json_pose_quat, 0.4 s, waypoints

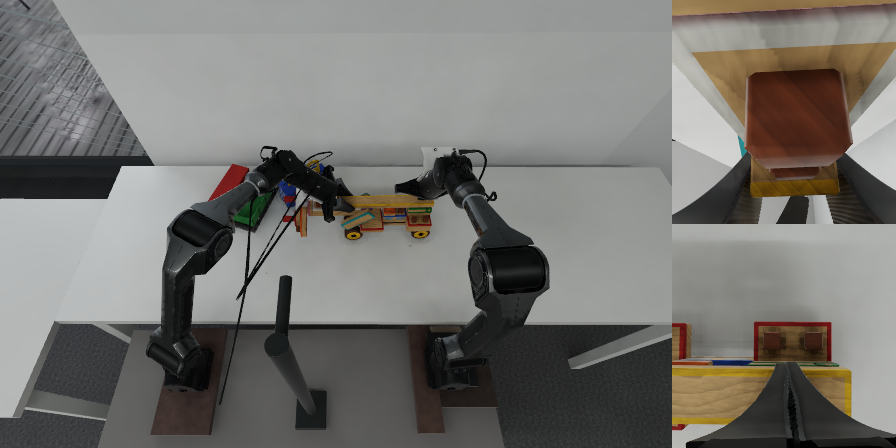R 391 -263 158, 43 4 -90, 7 -100 -1, 0. L 382 -75 134, 3 -73 -68, 100 2 2, 31. Camera -175 -37 889, 54 0 -84, 0 -100 0
{"right": {"position": [0.391, -0.263, 0.158], "rotation": [0.012, -0.975, -0.031, -0.218], "gripper": 0.000}, "left": {"position": [0.382, -0.075, 0.134], "rotation": [0.291, 0.644, 0.653, -0.272], "gripper": 0.031}}

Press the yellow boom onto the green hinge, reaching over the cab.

{"right": {"position": [0.387, -0.266, 0.175], "rotation": [0.001, -0.978, -0.038, -0.207]}, "left": {"position": [0.381, -0.074, 0.131], "rotation": [0.285, 0.643, 0.657, -0.272], "gripper": 0.000}}
